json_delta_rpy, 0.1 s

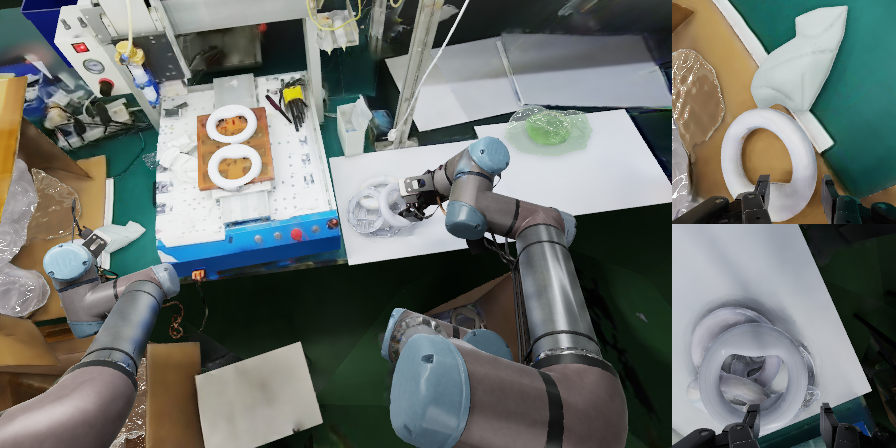R 396 -395 160, 30 25 -92, -62 78 1, 51. L 710 416 74, 44 29 -85, -74 -42 -53, 45. Camera 93 -1 1033, 36 -22 -91, -51 -86 0

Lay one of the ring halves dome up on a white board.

{"right": {"position": {"x": 0.4, "y": -0.1, "z": 0.5}, "rotation": {"roll": -0.2, "pitch": 0.1, "yaw": 0.1}, "grip": 0.60}}
